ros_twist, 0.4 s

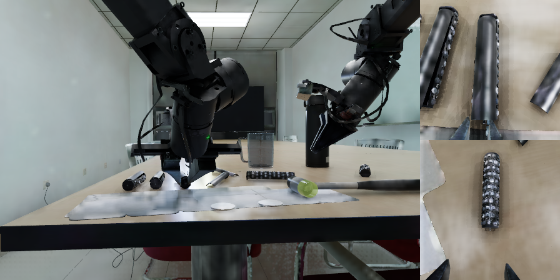R 493 -216 74, 13 60 -79, 97 -24 -2, 39. L 427 43 19, 68 18 -71, 24 -97 -2, 12. Camera -46 -13 97, 100 2 -2, 2 -100 -1

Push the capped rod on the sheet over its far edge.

right_twist: {linear: {x: -0.002, y: -0.002, z: -0.002}, angular: {x: 0.00, y: 0.01, z: 0.00}}
right_gripper: {position: 0.040}
left_twist: {linear: {x: 0.016, y: 0.003, z: 0.000}, angular: {x: 0.00, y: 0.00, z: 0.01}}
left_gripper: {position: 0.011}
